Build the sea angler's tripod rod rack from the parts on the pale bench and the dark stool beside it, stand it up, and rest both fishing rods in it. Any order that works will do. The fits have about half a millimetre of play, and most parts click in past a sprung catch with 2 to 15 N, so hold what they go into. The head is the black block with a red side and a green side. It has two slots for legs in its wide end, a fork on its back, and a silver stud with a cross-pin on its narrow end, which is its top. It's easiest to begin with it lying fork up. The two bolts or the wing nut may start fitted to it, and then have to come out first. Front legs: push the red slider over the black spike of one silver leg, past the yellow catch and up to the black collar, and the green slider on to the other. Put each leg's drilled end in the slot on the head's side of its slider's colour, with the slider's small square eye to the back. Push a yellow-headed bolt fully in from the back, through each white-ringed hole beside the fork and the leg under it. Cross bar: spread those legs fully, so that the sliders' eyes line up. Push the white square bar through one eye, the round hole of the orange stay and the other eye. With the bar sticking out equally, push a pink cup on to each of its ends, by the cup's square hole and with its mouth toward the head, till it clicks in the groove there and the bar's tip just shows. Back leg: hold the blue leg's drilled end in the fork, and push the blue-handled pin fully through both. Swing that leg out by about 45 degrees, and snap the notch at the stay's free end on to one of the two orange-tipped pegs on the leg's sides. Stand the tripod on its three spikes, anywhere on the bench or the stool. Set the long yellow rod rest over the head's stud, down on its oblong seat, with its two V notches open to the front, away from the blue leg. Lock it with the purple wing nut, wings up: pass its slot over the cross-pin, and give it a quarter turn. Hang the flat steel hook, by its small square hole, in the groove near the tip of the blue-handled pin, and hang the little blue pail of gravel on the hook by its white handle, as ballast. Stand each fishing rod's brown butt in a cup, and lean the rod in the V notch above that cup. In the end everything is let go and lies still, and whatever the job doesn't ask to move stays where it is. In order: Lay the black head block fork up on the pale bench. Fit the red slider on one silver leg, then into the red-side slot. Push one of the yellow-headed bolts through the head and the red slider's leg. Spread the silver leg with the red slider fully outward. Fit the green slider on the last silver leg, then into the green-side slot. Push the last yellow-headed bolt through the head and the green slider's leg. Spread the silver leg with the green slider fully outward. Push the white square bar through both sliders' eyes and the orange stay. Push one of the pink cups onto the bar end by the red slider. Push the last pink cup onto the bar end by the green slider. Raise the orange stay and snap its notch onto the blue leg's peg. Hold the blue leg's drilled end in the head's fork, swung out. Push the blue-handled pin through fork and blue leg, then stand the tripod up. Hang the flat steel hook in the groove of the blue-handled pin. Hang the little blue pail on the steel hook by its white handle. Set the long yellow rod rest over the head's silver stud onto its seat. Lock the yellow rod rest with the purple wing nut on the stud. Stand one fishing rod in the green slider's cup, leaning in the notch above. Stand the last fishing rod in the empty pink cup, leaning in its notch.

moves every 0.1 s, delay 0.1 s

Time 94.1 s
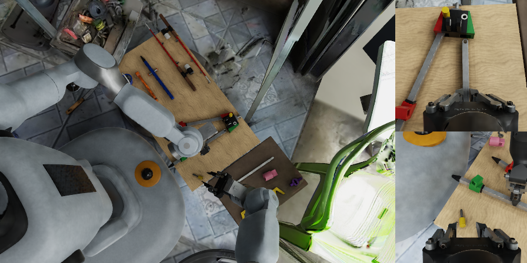C578 R509809271444577529545499590035e530684191 L511815305521597514555500417012e424715343

R502504496499496500500e498506504 L501499502
R500502500
R499502500
hold
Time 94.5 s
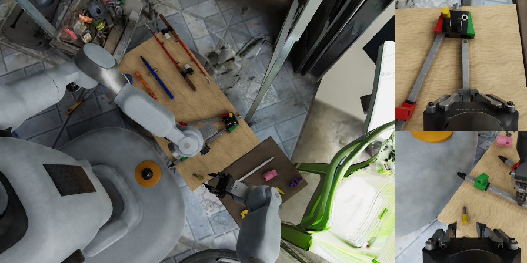C578 R510810270443578526541500591035e530686192 L511815305521597515555501417012e424715343

hold
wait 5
R496505502500499500489
R492509504500499500489
R490510503500500500492
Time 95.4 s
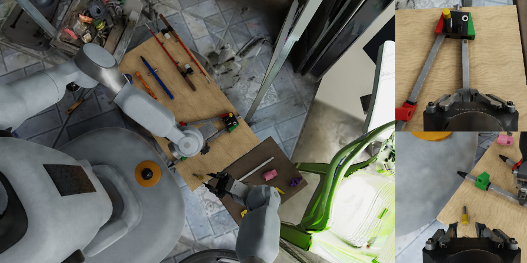C578 R508811271443578526541499591027e530687193 L511815305521597515555501417012e424715343

R494508500
R495506499
R496506501
R496507501
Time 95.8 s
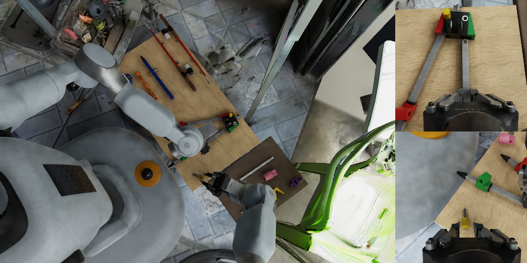C578 R506814272443578526541499591025e529689194 L511815305521597515555501417012e424715343

R495507500
R495507500
R497505500
R499502499
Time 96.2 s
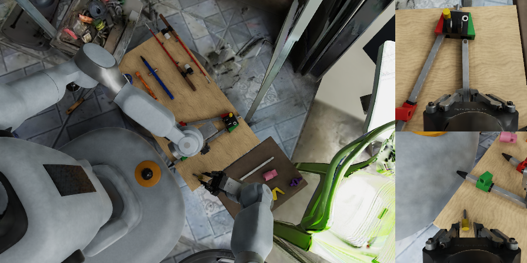C578 R505816273443578526541499591025e529690196 L511815305521597515555501417012e424715343

hold
hold
hold
R500501499499500500475
R499501499499500500475
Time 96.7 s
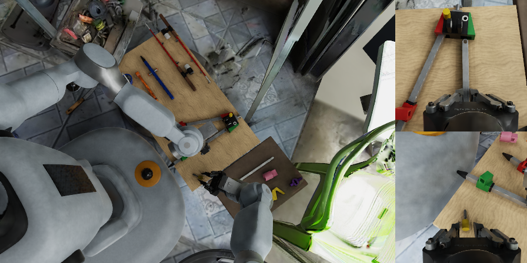C578 R505816272443578526541500591015e529690196 L511815305521597515555501417012e424715343

R499501500500499500485
R499500500500499500488
R500500500500500500488
R500500499500500500488
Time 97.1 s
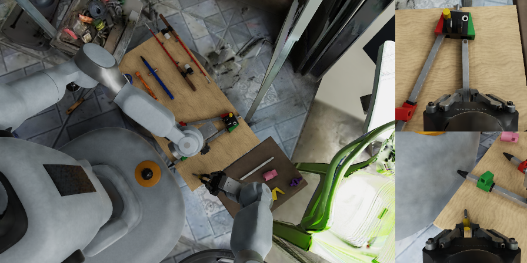C578 R504816272443578526541500591012e529689195 L511815305521597515555501417012e424715343

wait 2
R501487500500499499490
R501473501501498499490
R505474506506494497490
R508484509510490495490
R509491511511489492490
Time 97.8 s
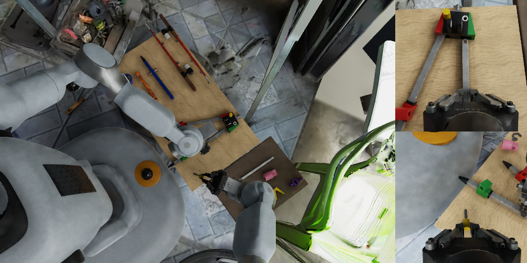C578 R506809273444579526532491594012e530685193 L511815305521597515555501417012e424715343

R512493513510490490490
R511491514510492488490
R512491515510493485490e499495485
R511491514510493486490e498497484
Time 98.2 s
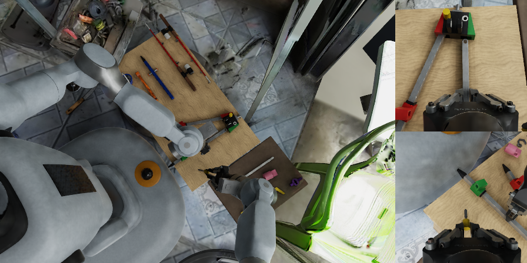C578 R512808278457585531516474595012e531682191 L511815305521597515555501417012e424715343

R509490517512493488490
R509492514512492488490
R510493513511491488490
R510494514512491488490
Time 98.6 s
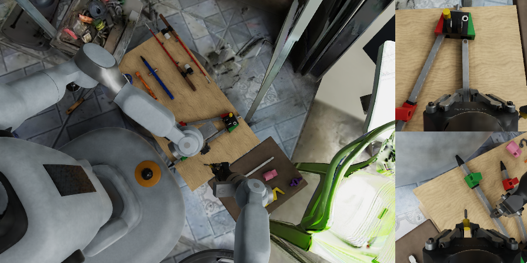C578 R517805284468586541498456590012e530681186 L511815305521597515555501417012e424715343

R511494515512491489490
R510496512511490490490
R509497513511489490490
R510499511510489491490
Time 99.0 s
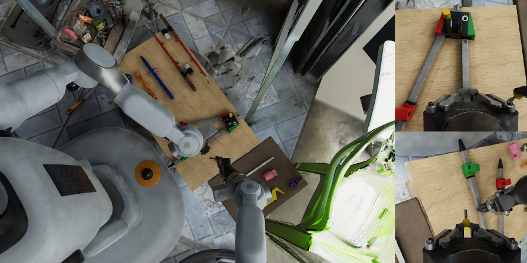C578 R522802291475582552476443579012e530681185 L511815305521597515555501417012e424715343

R511499512510488491490
R512499513510487492490
R511499513509486493490
R513500513508485492490
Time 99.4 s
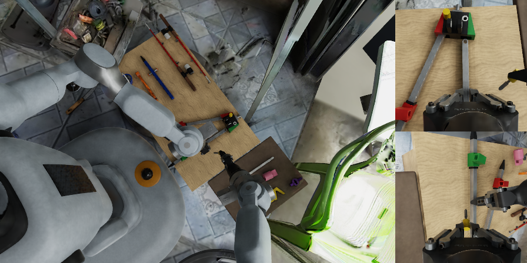C578 R526802296474576559454436562012e530682188 L511815305521597515555501417012e424715343

R514498514507485492490
R516497515506485493490
R516497516505484493490
R517498516504483492490
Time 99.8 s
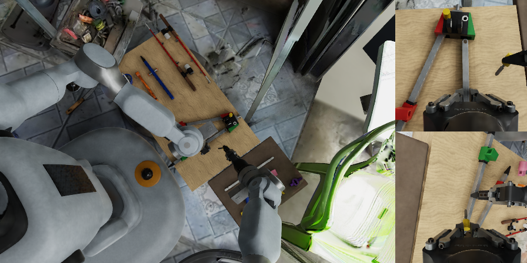C578 R530801301467574559435437542012e531683197 L511815305521597515555501417012e424715343

R517498517503483492490
R516498517503485491490
R514497518505486489490
R510497517506486489490
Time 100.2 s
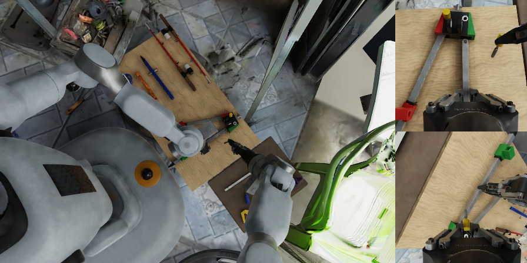C578 R534800308463575555420444521012e532682208 L511815305521597515555501417012e424715343

R508497516507486489490
R507497516508486488490
R506498515508487488490
R505497515508487488490
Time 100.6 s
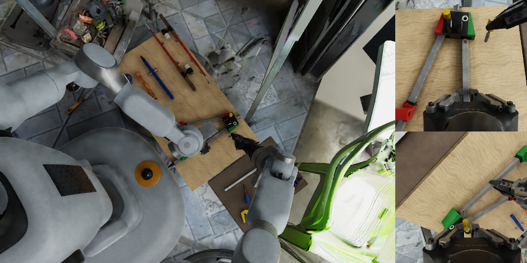C578 R537799314464575556409458497012e531681215 L511815305521597515555501417012e424715343

R504497515507487488490
R504497515507487489490
R504497516508487489490
R505498515508487488490
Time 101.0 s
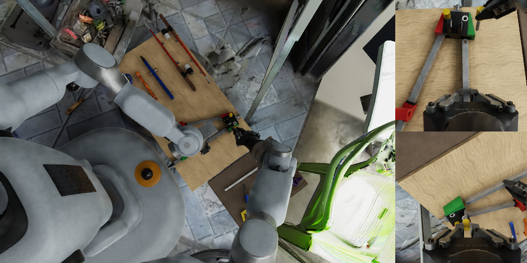C578 R538798320465574557406475475012e531681220 L511815305521597515555501417012e424715343

R505498514507487488490
R505498514507488489490
R505498513506490490490
R504499508503494493490
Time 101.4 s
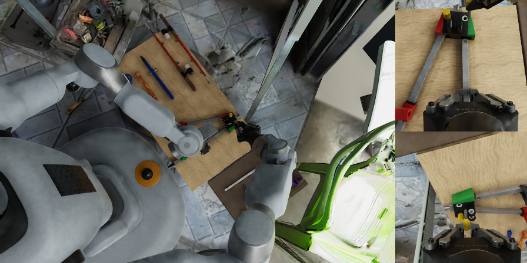C578 R539798325466574559410493457012e530681224 L511815305521597515555501417012e424715343

R502501505502497496490
R502504504502498498490
R501507503501498498490
R500509502501498498490
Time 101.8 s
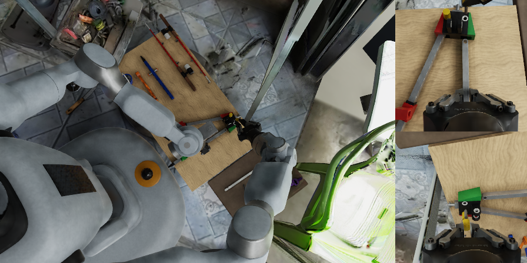C578 R540799326467574559412498453012e529682226 L511815305521597515555501417012e424715343

R500507503501498498490e496510501
R501505501
R500500503
hold
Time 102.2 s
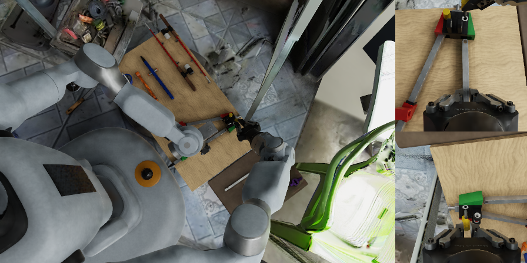C578 R539801327467574559413500451012e528685227 L511815305521597515555501417012e424715343

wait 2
R501502501 L501500501
R500504500 L502499502
R498505501 L502499502
R498505501
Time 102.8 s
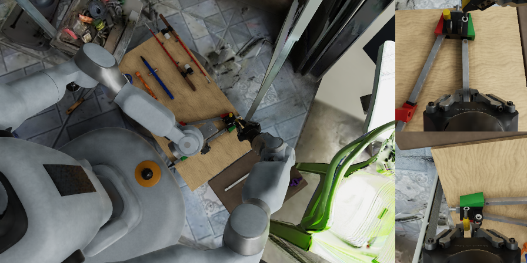C578 R540802327468574559412500452012e527686227 L512814306521597514555500417012e424715343

R499505501
R499505501
R499503501 Le505496501
Le505496501
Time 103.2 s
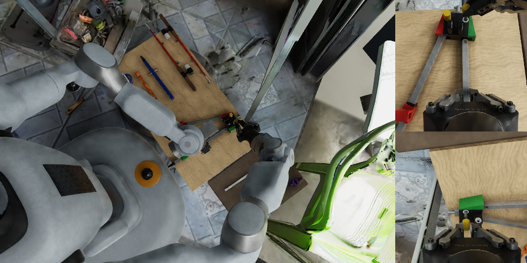C578 R540804327468574559412500452012e527687228 L512814306521597514556500417012e425714343

hold
hold
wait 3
L503501501501500501490
L505501502
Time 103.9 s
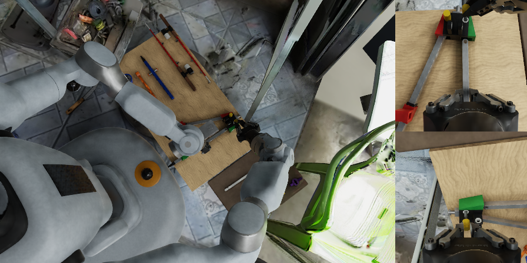C578 R540804327468574559412500452012e527687228 L512815306520597515556501417012e426713343

L504500502
L503501504
L505500503
L506500503
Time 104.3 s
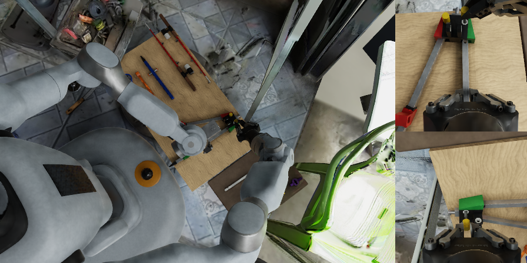C578 R540804327468574559412500452012e527687228 L514815307520597515555502417012e427713342

L506500504
L506500504
L506500504500499499490
L506500504
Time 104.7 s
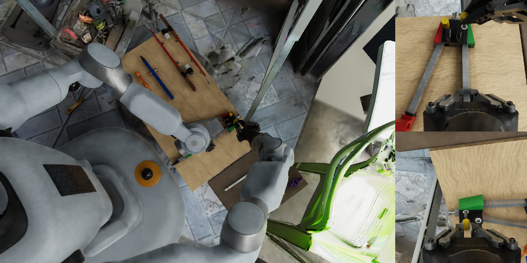C578 R540804327468574559412500452012e527687228 L516815308520597515556501417012e428713342

L506500504
L506499504
L503499503
hold
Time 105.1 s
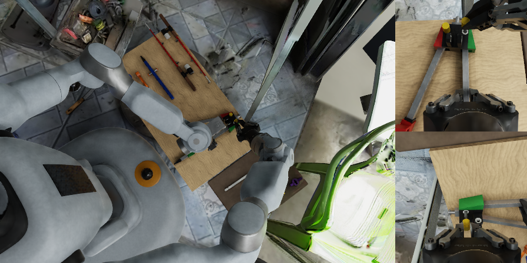C578 R540804327468574559412500452012e527687228 L517815310521597516556501417012e429713342

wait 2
L504499502
L507499504
L508499505
L507499505
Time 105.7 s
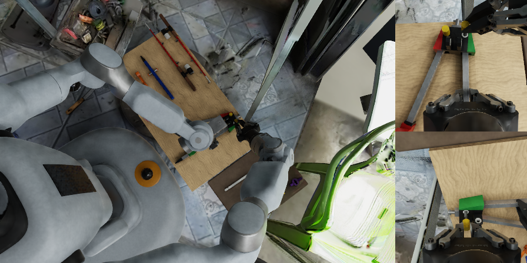C578 R539804327467574559412500452012e527687228 L519815311521597515556501417012e430712342

L505499504
L506499504
L507499504
L506499503
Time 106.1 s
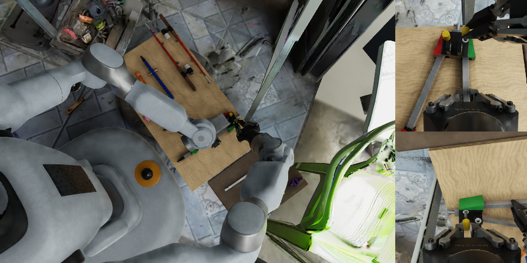C578 R540804327468574559412500452012e527687228 L521815312520597515556501417012e431712341

L504499502
L503498502
L503498502
L503498502
L503498502
L503498502
L503498502
L503498502
R500504500 L503498502
R500508500 L503498502
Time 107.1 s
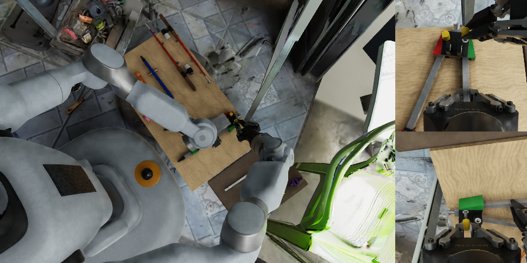C578 R540804327467574559412500452012e526688228 L521815312520597515556501417012e431712341

R500511500 L503498502
R499511500 L502498502
R499509499 L502498501
R499510499 L502498501
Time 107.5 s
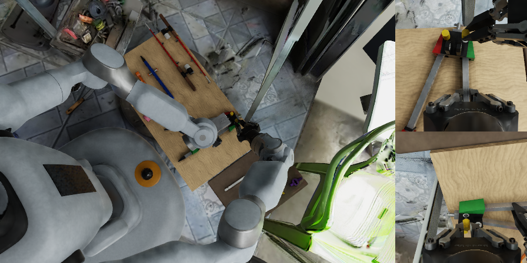C578 R540807327468574559412500452012e525690230 L521815313520597515556501417012e431712341

R498511498 L502498501
R498510498 L502498501
R498507498 L502498501
R498505498 L502498501
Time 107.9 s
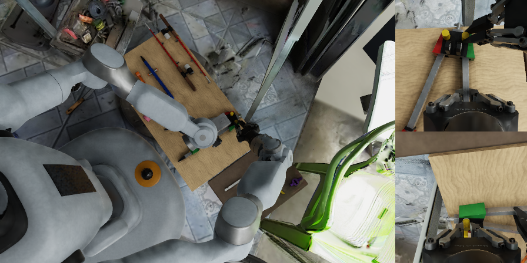C578 R540809327468574559412501452012e523692231 L521815313520597515556501417012e431712341

R498504498 L502499501
R498504498 L502499501
R498504498
R498504498
R498504498
R498504498
R497504498 L501499500500500500514
R497504498 L500499500500500500508
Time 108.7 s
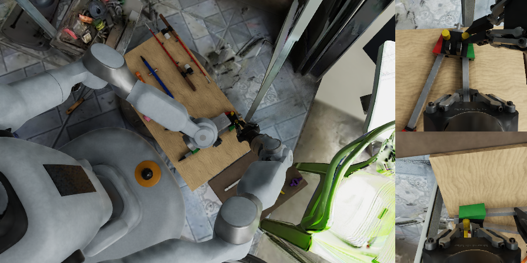C578 R540809328468574559412500452012e523692231 L522815313521597516556501417013e432711341

R498504498 L501500497500498500505
R498503498 L497506491499497502500
R499503499 L499507487499496502500
R499504499 L499507487499494502500
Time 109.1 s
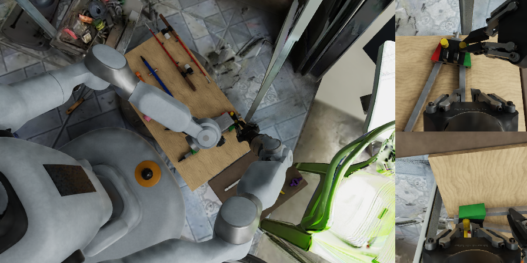C578 R540809327467574559412500452012e523693231 L526813313522596517560501420019e434711339

R499504499 L498508487499494502500
R499503499 L497508488499495502500
R499503499 L495508490499496502500
R500504499 L495508490499497502500
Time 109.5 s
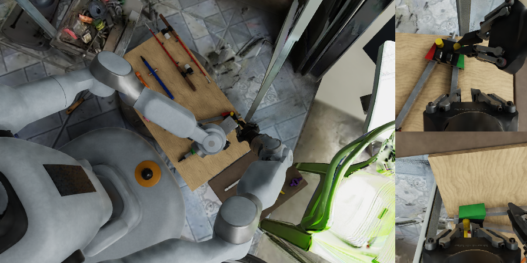C578 R540809327467574559413500452012e523693231 L529812310521596519566501425019e437713335

R500504499 L495508490499497502500
R500504500 L496508490499496502500
R500503500 L494508492499497503500
R500503500 L492508493499499503500
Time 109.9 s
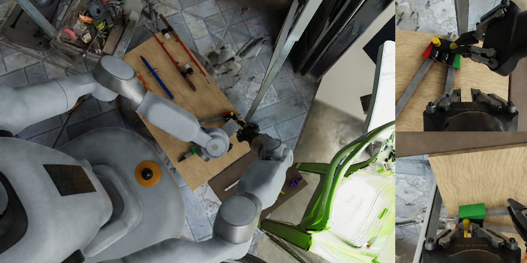C578 R540809327467574559413500451012e523693232 L530813308520596520569501428019e439713332

R500504500 L491508495
R500504500 L491507496e500498502
R500503500 L491507495e500498502
R500503500 L493506497
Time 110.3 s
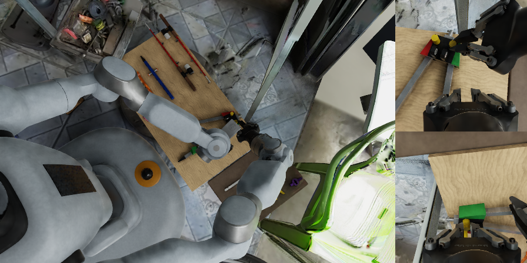C578 R540809327467574559413500451012e523693231 L530813307519596520569501428019e440713332

R500504500e499505497 L493507496
R500504500e499505497 L492507496
R500503499 L492506496
R501504498 L492506495
